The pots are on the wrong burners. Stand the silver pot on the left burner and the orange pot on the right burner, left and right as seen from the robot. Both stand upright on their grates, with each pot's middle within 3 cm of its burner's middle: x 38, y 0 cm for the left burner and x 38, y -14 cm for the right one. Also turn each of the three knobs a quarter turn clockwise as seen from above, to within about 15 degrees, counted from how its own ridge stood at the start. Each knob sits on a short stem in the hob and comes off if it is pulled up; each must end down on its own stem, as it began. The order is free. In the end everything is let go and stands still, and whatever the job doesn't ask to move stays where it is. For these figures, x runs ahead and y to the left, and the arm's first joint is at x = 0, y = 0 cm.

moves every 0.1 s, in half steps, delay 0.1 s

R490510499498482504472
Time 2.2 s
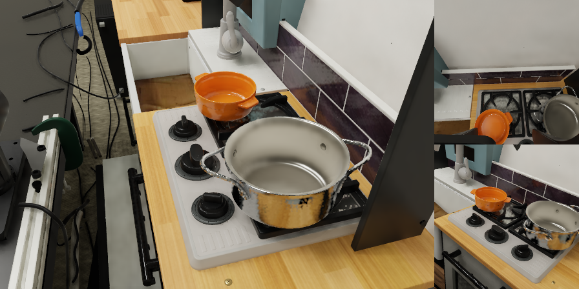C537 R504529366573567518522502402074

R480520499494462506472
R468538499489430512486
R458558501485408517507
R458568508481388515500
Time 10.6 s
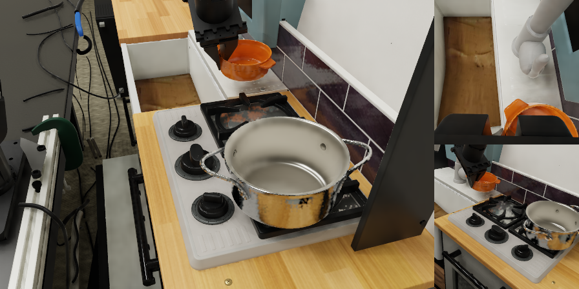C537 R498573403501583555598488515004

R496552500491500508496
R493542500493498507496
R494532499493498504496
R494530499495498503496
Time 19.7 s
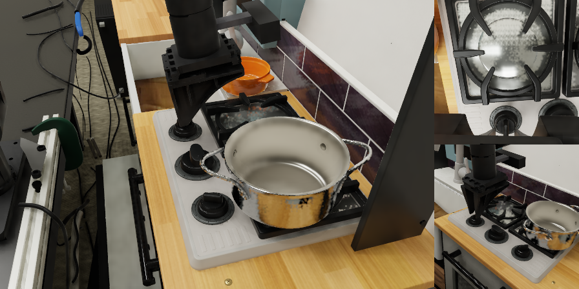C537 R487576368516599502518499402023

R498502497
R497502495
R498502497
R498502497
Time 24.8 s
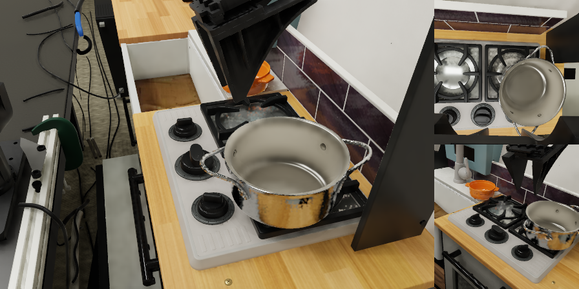C537 R505550341537593497526487404044

R523594514
R524588515500500507500
R519576514500500507500
R515556512
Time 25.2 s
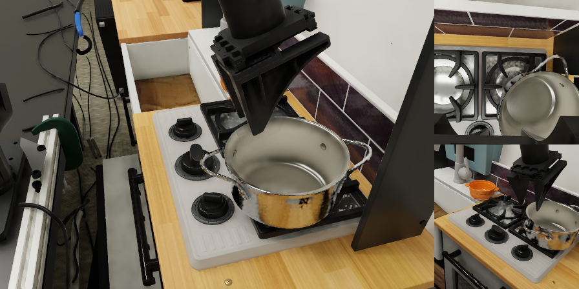C537 R510562342536593497527487405044

R514544510
R514536507
R516534506
R512526507
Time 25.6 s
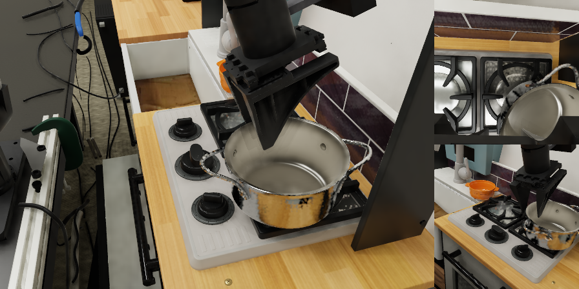C537 R513567342535594497527487405044

R512516507
R509506506
R509504506
R509504506
R509504506
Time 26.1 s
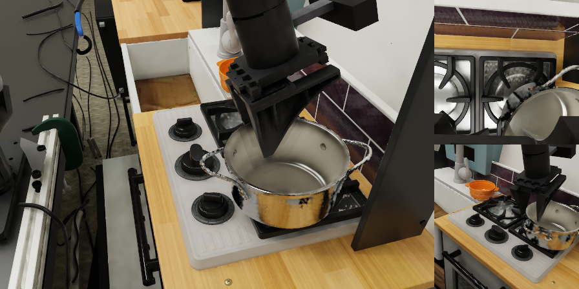C537 R514568342534594497527487405044

R506504506
R504504502
R503502501
hold
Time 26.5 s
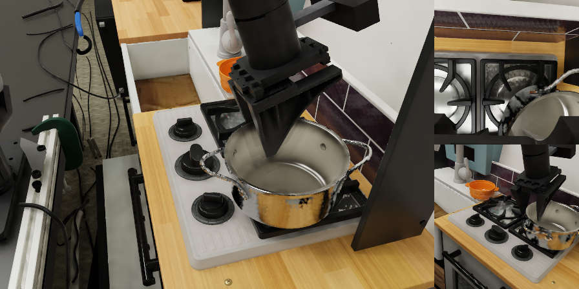C537 R514569343534594497526487404044

hold
hold
R500498500500500500460
R500498500500500500460
R500498500500500500471
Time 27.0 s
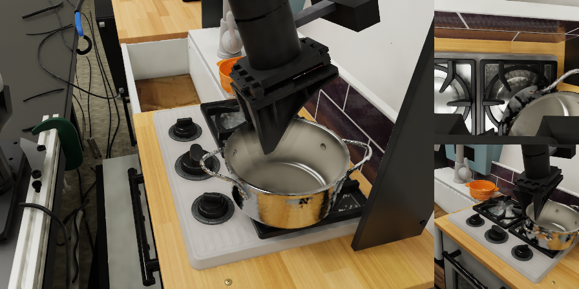C537 R514569343534594497526487404008

R501498502500500500492
R501498502500500500493
R501498502502500499493
R507484500
R514468500
R507458500
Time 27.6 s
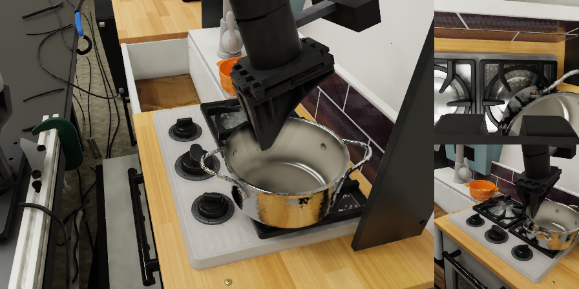C537 R514568343532595497526488404007

R500452500
R496464500
R497472499
R503472501500500493493
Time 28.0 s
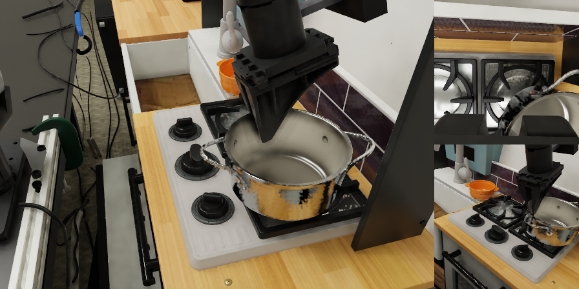C537 R514566343531595497526488404007

R503472501500500493493
R503472501500500493493
R502474499500500493493
R502476499500500493493
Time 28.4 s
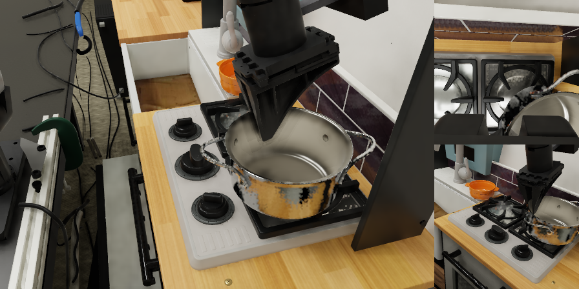C537 R514565343532595497526488404007

R500478500501498494493
R500482500
R502490499
hold
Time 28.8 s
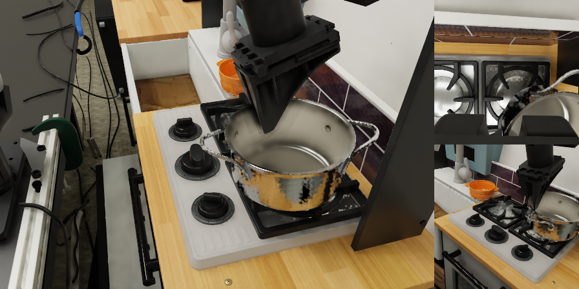C537 R515562343534594497526488404007

hold
hold
hold
hold
hold
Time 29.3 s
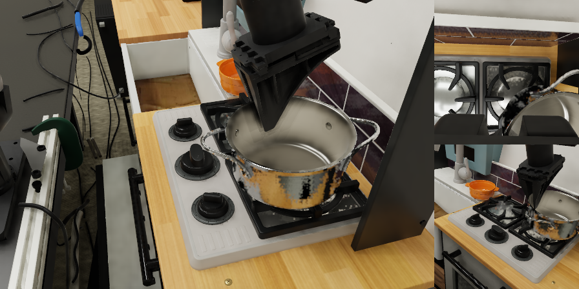C537 R515562344535594498526488404007

hold
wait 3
R496502524
R494504549
R488504593
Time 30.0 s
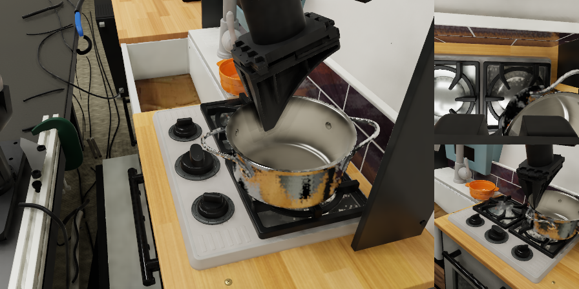C537 R514562346534594498528488405007

R483504622
R481504638498508501493
R483502637499514498493
R492506621498516497493
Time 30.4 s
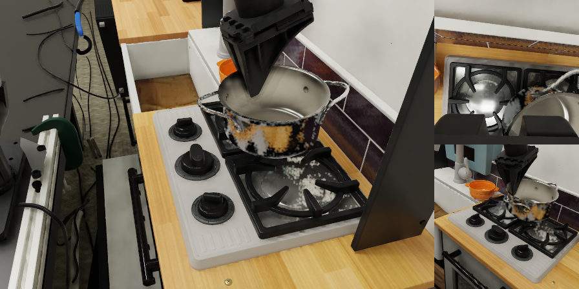C537 R511561369535594501533488406007

R494516606496518500493
R490532570495518503493
R490542544495516503493
R494546516496514500493
